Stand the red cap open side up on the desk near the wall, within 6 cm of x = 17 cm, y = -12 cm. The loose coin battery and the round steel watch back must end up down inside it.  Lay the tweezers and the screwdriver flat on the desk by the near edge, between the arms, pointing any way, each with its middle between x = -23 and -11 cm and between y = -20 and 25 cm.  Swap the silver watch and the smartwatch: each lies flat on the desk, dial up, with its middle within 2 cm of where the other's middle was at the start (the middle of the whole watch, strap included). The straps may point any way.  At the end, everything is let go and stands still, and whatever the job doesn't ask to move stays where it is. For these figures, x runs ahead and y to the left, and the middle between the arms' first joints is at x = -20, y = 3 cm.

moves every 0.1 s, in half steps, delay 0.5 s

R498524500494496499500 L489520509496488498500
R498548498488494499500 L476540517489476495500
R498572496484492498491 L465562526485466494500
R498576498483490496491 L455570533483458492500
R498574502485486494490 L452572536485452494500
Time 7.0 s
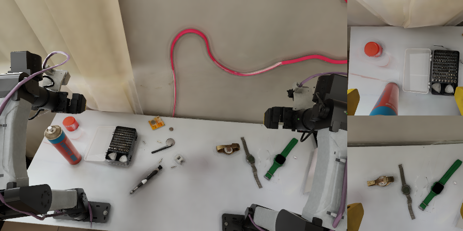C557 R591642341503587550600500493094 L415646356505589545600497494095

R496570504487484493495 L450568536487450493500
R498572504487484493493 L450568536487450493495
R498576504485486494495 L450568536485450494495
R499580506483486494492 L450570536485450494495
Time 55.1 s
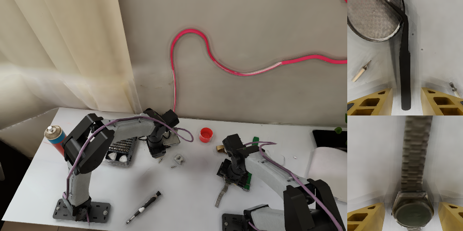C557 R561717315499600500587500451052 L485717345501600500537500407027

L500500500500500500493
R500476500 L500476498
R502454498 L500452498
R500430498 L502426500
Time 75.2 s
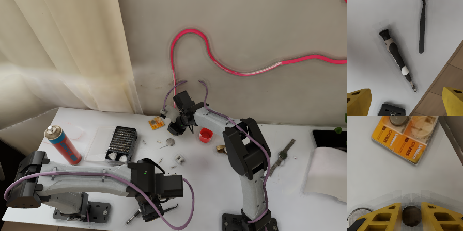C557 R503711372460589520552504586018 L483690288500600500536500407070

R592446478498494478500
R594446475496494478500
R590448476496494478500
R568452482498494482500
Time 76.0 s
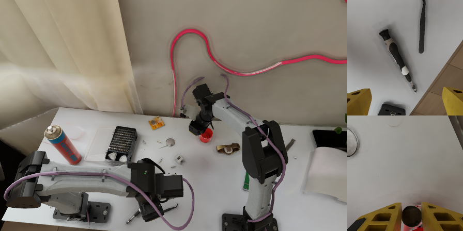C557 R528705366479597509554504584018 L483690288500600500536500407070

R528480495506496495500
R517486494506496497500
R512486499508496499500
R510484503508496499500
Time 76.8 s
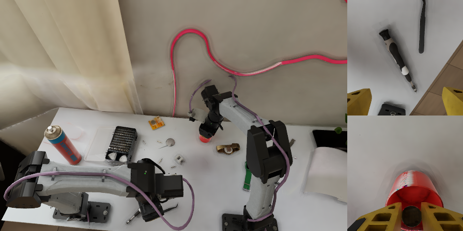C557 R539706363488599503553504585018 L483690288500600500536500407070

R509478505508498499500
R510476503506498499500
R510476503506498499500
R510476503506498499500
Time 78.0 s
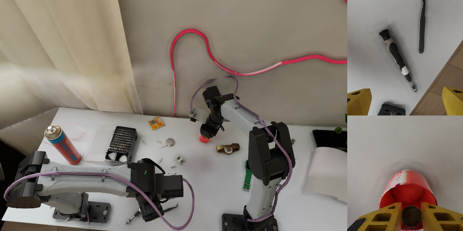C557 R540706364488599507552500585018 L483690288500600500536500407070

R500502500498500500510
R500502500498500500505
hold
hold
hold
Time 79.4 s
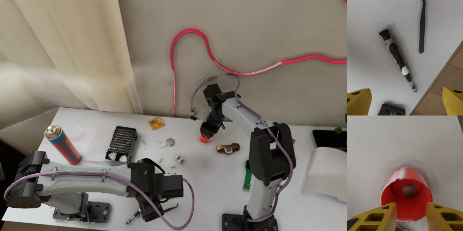C557 R540702364488599507551500586029 L483690288500600500536500407070

R427522480494450485508
R429520478496450484506
R452518483495464489500
R462518482495468489506
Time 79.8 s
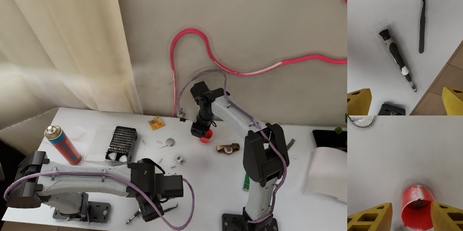C557 R528699362488599506532498595038 L483690288500600500536500407070

R466518482495470489505
R464518486497470488500
R468520483495474491500
R472520483495478491505
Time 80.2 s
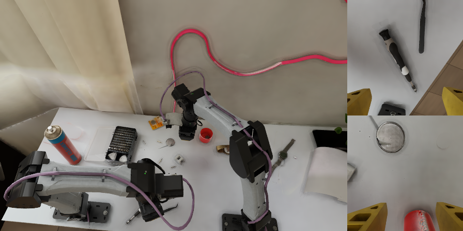C557 R515700360492600503507497600047 L483690288500600500536500407070

R480518486495482491505
R483518488495484491500
R482518486495486491500
R482518486495486491500
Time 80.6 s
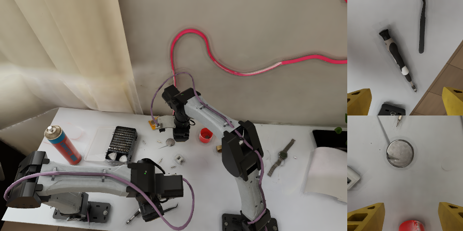C557 R508701359495600502493497600052 L483690288500600500536500407070

R482518486495486492500
R484520486495486492500
R490520487495490492500
R495518489495492492500
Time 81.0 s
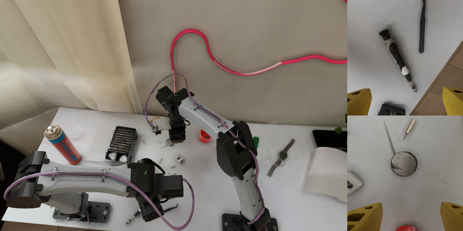C557 R505701359496600501484498599056 L483690288500600500536500407070

R497518490497496492500
R499518490497496494500
R499518490497498494500
R499518490495498494500
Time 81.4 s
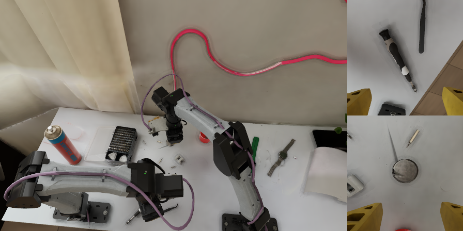C557 R502701358497600501479498598056 L483690288500600500536500407070

R499518490495498494500
R501516492
R502506498
hold
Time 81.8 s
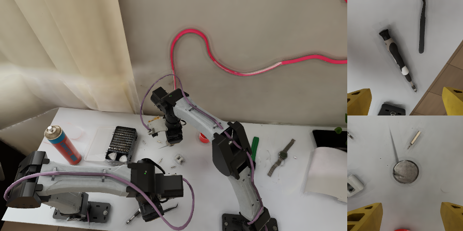C557 R502701358498600501477499597056 L483690288500600500536500407070

hold
hold
hold
hold
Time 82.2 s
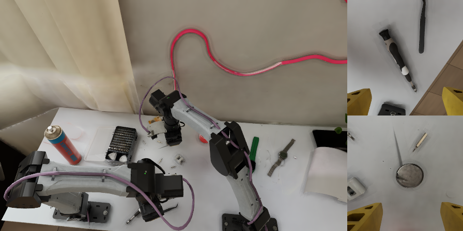C557 R501704357500600499476501597056 L483690288500600500536500407070

hold
hold
hold
hold
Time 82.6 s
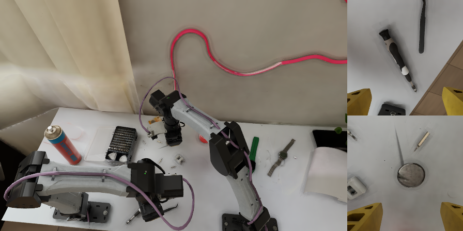C557 R502704356501600499476502597056 L483690288500600500536500407070

R494518501
R488536501502498502500
R486556502
R486572500
R486574500
R486570502
R488548503
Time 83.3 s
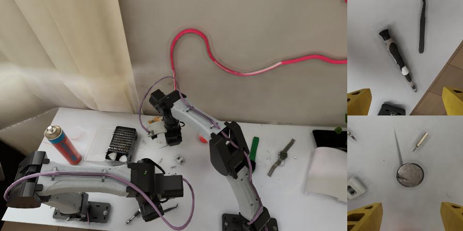C557 R501704357500600499476501597056 L483690288500600500536500407070

R491528505
R492514503
R494510501
R496510498
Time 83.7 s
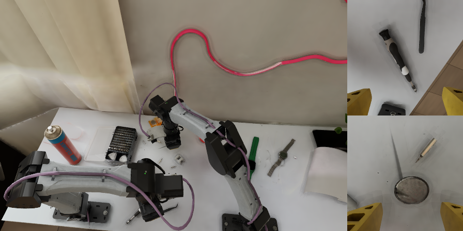C557 R501713356501600498475502597056 L483690288500600500536500407070

R498508496
R498508496
R500506496
R500504498500500500477
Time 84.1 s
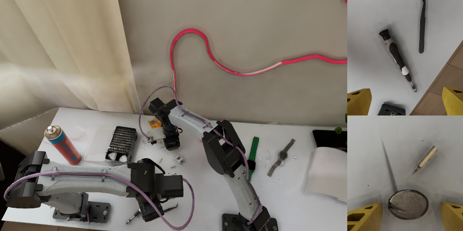C557 R500716357500600499475501597056 L483690288500600500536500407070

R500502498500498500477
R500502498498498500487
R502502498498500500495
R500502498498500500495
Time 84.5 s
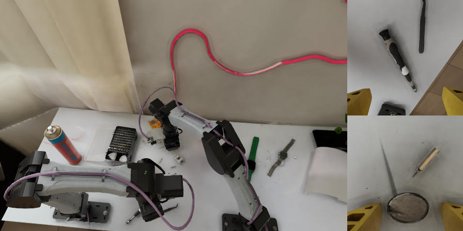C557 R500717357500600500475500597056 L483690288500600500536500407070

R500502500500500500495
R502482498498500500505
R502460498
R512422501
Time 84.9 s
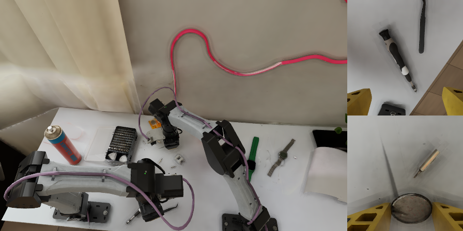C557 R500717357500600500475500597039 L483690288500600500536500407070

R521386504
R546392511
R570408510
R594428512
R602444511
R598454509502498502500
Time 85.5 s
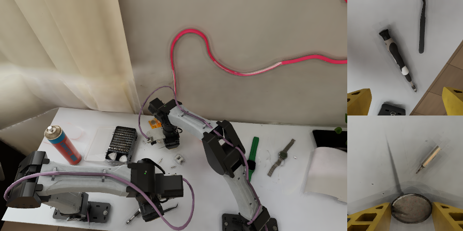C557 R500714356501600499475502597039 L483690288500600500536500407070

R590458510
R584456517506496503500
R583454523509494505500
R557458520509494505500
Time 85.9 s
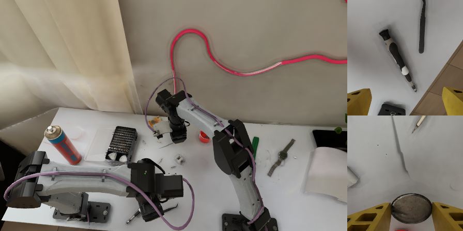C557 R509705359501600498476502597039 L483690288500600500536500407070

R554460516509494505500
R550460515509494505500
R551462510506496503500
R540460512506498503500
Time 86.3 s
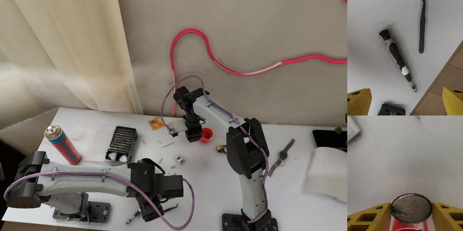C557 R524704359502600496477505597039 L483690288500600500536500407070

R531470511508498503500
R525480505506496503500
R525484505506496503500
R521482508508498503500
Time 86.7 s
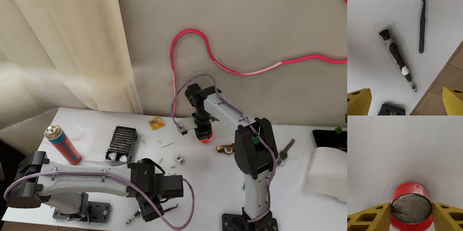C557 R532703361502600496476504597039 L483690288500600500536500407070

R517476512509500505500
R511478511509500505500
R507478509509498505500
R507484507508498503500
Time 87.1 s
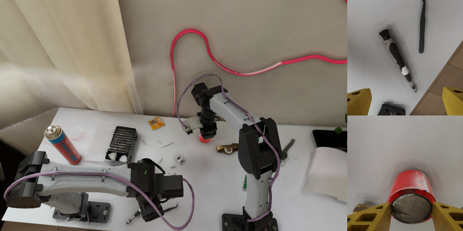C557 R537704361502600496476505597039 L483690288500600500536500407070

R507484507508500503500
R505480509508500503500
R505480509506500503500
R505480509506500503500
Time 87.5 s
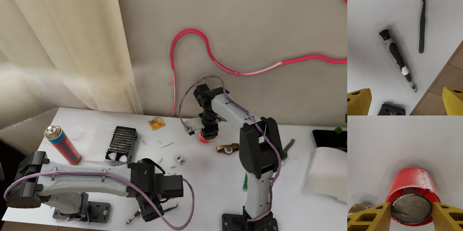C557 R539706362502600496475504597039 L483690288500600500536500407070

R505480509506500503500
R505480509506500503500
R505480509506500503500
R505480508506500503500
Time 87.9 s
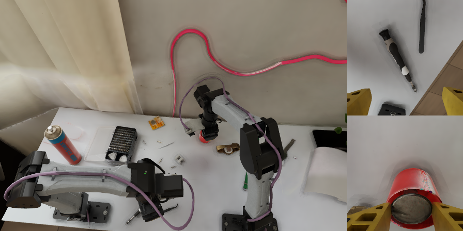C557 R539706361501600497475504597039 L483690288500600500536500407070

R504482504
R502484500
R500490498
hold
R500502496
R500502496
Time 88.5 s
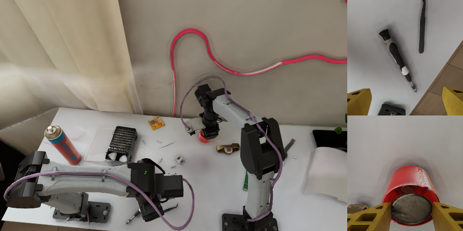C557 R539706363501600499475501597039 L483690288500600500536500407070

hold
hold
hold
hold
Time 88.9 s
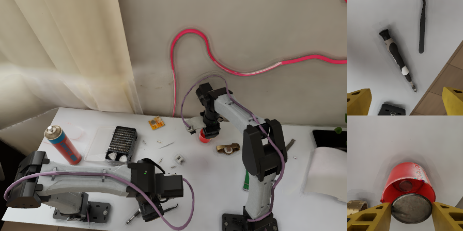C557 R540704363500600500475500597039 L483690288500600500536500407070

R496508496
R492512497
R494512497
R496512498
R496512500498500500514
R494510501500500500510
R494510501500500500506
R494510501
R494508501
R494508503
R496506502
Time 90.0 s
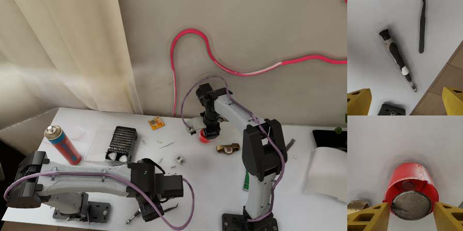C557 R540704362500600500475500597046 L483690288500600500536500407070

R498506500
R500484498
R501462494
R505426469496502500519
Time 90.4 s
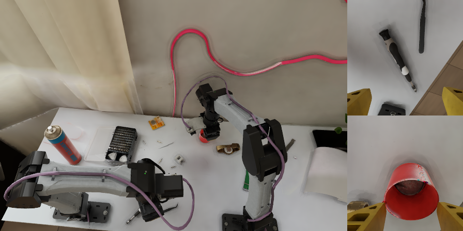C557 R539704362500600500474500597049 L483690288500600500536500407070

R508394449498502500519
R511382434500502500522
R511380434502500502512
R511414454502502502507
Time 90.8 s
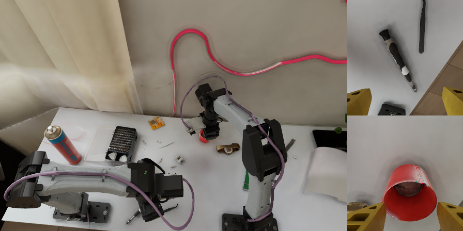C557 R539704362500600500474500597049 L483690288500600500536500407070

R509450473
R506474485
R503480492
R503480494
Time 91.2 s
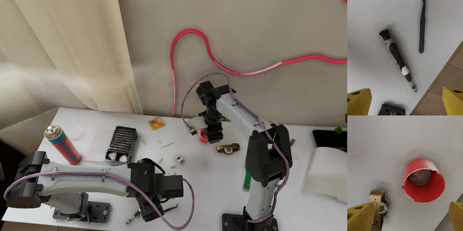C557 R540694357500600499474501597075 L483690288500600500536500407070

R502480496
R502480498
R500482500
R500486498
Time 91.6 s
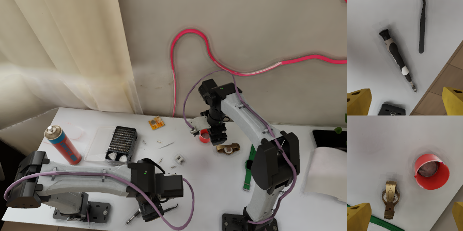C557 R540687353500600499474501597079 L483690288500600500536500407070

R502492498
hold
hold
hold
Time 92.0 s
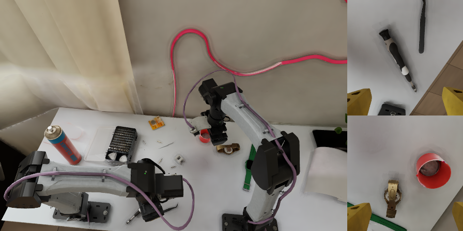C557 R541686352501600498475502597079 L483690288500600500536500407070

hold
hold
hold
hold
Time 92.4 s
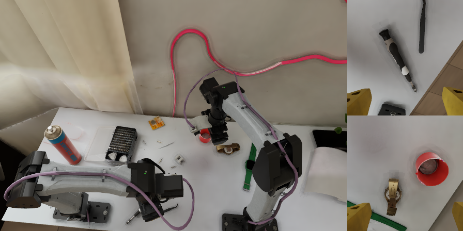C557 R541685352500600500475500597079 L483690288500600500536500407070

hold
hold
hold
hold
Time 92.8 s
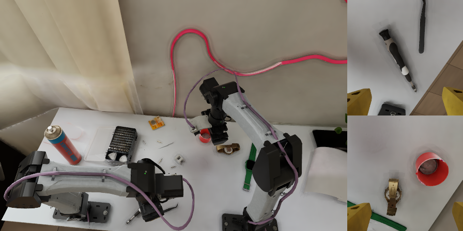C557 R541685352500600500475500597079 L483690288500600500536500407070

hold
hold
hold
hold
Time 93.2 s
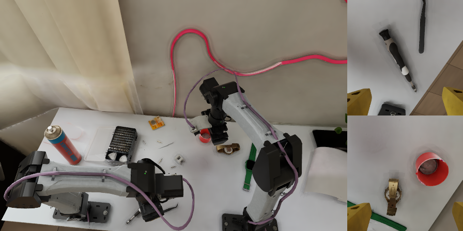C557 R541685352500600500475500597079 L483690288500600500536500407070

done
